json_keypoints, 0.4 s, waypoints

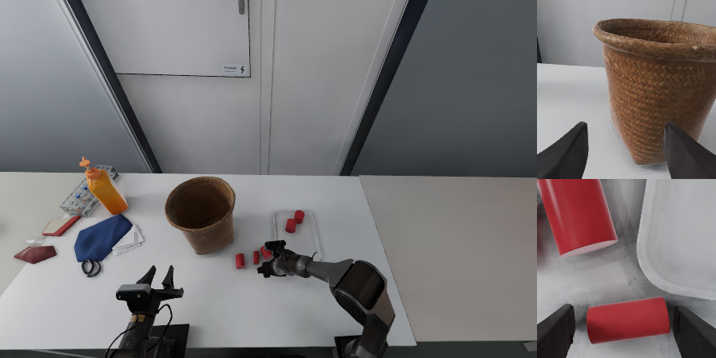R 271 -65 18, 27 8 -96, 19 -98 -3, 70. L 191 297 212, 99 0 -15, 1 -100 4, 53. Camera -59 -5 897, 68 -2 -73, 0 -100 3
{"right": {"points": [238.5, -74.9, 133.4, 262.9, -20.7, 19.9, 279.5, -109.0, 16.9]}, "left": {"points": [72.3, 296.8, 230.7, 191.1, 260.5, 213.7, 190.6, 333.5, 210.5]}}

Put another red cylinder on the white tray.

{"right": {"points": [238.5, -74.9, 133.4, 268.1, -48.3, 18.9, 274.4, -81.5, 17.8]}, "left": {"points": [72.3, 297.0, 230.6, 191.1, 260.3, 213.6, 190.6, 334.0, 210.5]}}
